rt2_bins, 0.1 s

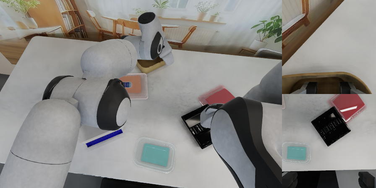R 327 -222 303, -1 0 -100, 2 -100 0, 78. L 795 -16 46, 22 -31 -93, -80 -60 1, 27. Camera 137 2 768, 49 7 -87, 16 -99 1

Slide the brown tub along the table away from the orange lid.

0 128 128 128 128 128 128 0 126 122 128 128 128 121 166
